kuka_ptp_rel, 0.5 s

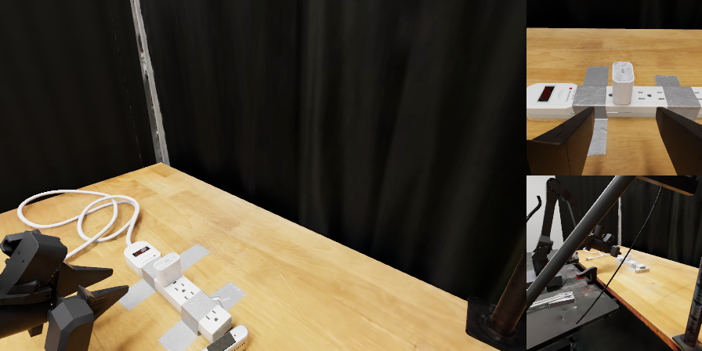R joints -2 107 29 54 -1 -1, 427 -9 92, 91 0 -41, 0 -100 0, 47. Camera 354 -356 402, 71 56 -43, 63 -78 1

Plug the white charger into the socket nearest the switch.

END
